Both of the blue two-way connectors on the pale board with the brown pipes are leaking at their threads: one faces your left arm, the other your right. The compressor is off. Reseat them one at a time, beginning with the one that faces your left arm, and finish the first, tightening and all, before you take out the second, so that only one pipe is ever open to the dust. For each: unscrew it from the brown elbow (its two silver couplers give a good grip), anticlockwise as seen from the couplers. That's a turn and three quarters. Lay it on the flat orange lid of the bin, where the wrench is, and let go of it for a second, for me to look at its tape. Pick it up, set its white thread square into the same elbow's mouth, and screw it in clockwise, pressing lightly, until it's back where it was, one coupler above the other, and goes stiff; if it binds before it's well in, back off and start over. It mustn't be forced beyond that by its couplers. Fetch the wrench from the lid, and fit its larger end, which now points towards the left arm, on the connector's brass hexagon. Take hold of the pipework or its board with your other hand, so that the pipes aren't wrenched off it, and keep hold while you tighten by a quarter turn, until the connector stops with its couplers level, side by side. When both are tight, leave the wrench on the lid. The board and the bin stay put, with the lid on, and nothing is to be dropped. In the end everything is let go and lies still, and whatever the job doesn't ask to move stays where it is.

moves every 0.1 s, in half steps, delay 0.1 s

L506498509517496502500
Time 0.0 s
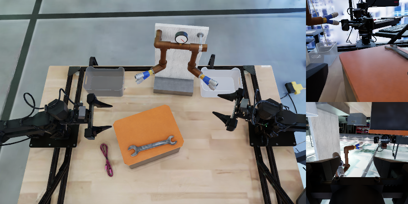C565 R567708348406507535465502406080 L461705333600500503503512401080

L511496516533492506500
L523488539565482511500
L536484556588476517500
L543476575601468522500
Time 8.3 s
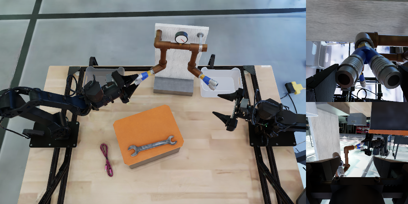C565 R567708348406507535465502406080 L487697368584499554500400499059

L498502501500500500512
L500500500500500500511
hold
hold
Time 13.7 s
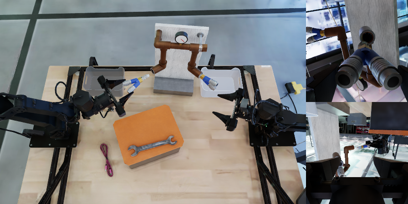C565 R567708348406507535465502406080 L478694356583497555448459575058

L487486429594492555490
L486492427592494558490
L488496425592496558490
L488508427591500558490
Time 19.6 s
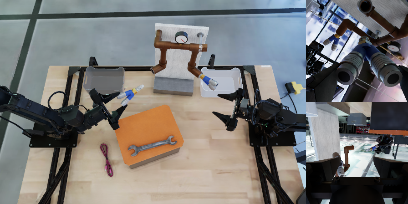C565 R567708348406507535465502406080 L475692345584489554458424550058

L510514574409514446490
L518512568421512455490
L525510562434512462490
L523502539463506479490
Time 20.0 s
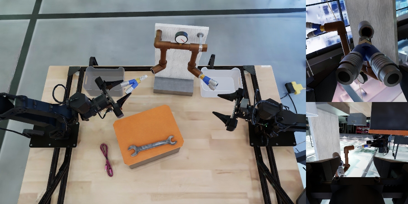C565 R567708348406507535465502406080 L477694360584493554446483582058

L518500520485504492490
L510498506
L503496503
hold
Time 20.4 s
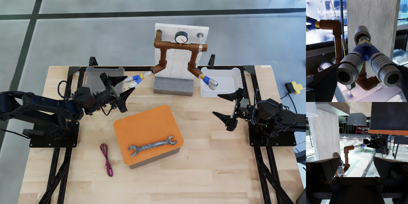C565 R567708348406507535465502406080 L480695364585494553447496585058

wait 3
L501498502
L503498503
L508498508
L513498511502500499490
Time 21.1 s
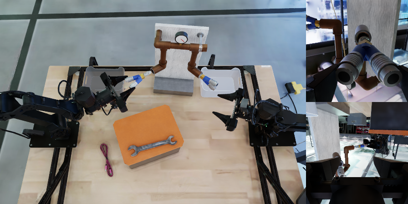C565 R567708348406507535465502406080 L481694364585494553447496585058

L515500510
L517500510
L517500510
L515500510
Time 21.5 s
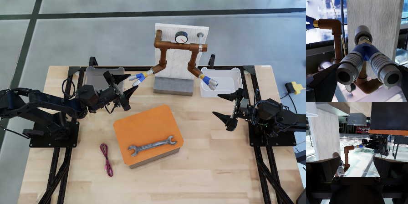C565 R567708348406507535465502406080 L484694366585494553447496585059

L512500505
L507500504
L503500503508498506490
L502500501518498512490
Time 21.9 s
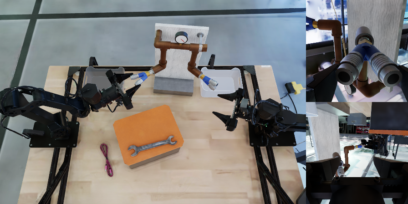C565 R567708348406507535465502406080 L486694367585494553447495585059

L502498499532498520490
L502500499540498526490
L502500499551498534490
L502498501558498536490
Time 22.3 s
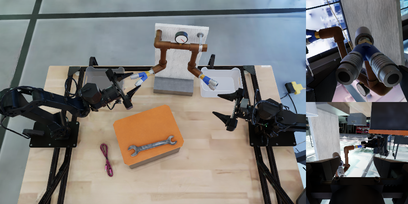C565 R567708348406507535465502406080 L486695367585494552449468580059

L502500501565498540490
L502500501570498543490
L502500499578496549490
L502500499585496553490
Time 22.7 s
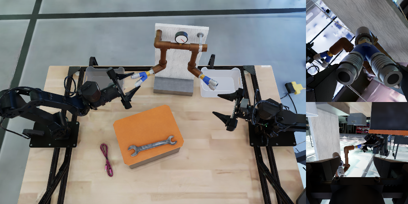C565 R567708348406507535465502406080 L486696367587496549465424555059

L502500499592496558490
L502502501595496561490
L502502501595494561490
L501502502595494561490
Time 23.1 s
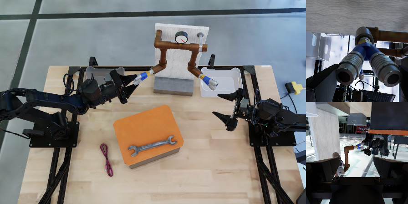C565 R567708348406507535465502406080 L486697367587501549503400495059

L501500502595494561490
L501500502597494560490
L501502502599494560490
L501500502597496559490
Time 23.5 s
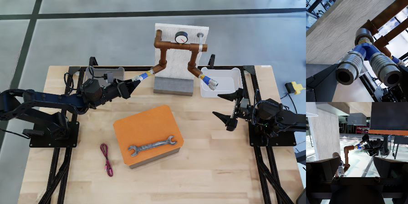C565 R567708348406507535465502406080 L486698369586504551541434437059

L501500502597496559490
L499500504597496559490
L501500502599496558490
L501500502599498558490
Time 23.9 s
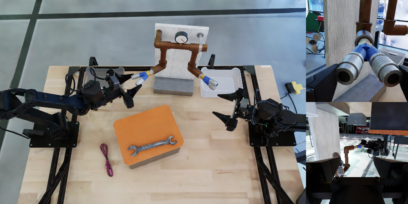C565 R567708348406507535465502406080 L485697370584502554554508416059

L500500500597498560490
L502498499597498560490
L502500499597498560490
L502500499597498560490
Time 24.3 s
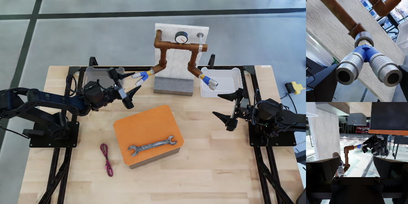C565 R567708348406507535465502406080 L485696371584500554534577447059

L502502499586498555490
L502502499576500550490
L500502500543500528490
L500502500515500510490
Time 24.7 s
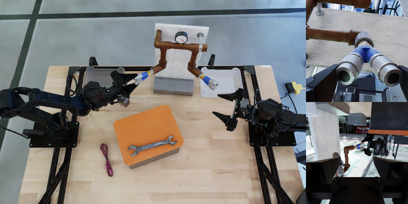C565 R567708348406507535465502406080 L486694370585500553499600503059

hold
hold
hold
L500500500500500500514
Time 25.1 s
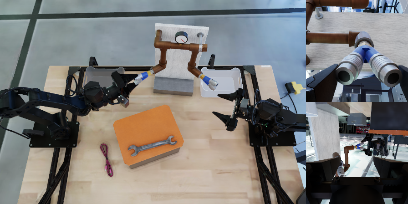C565 R567708348406507535465502406080 L486694370585500553500600501059

L500500500500500500512
L500502500500500500511
hold
hold
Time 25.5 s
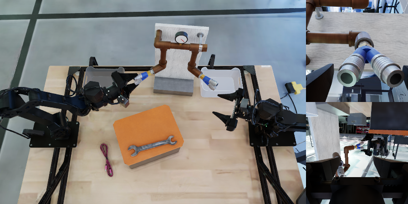C565 R567708348406507535465502406080 L486694370585500553500600501069

hold
L500500500412504445500
L500500500327508390500
L500500500281508361500
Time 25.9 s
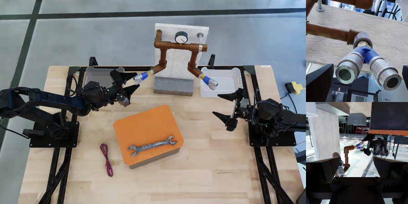C565 R567708348406507535465502406080 L486695371585500553521592466069

L500498500284508362500
L499498498291508366500
L500498500291508366500
L500498500334506394500
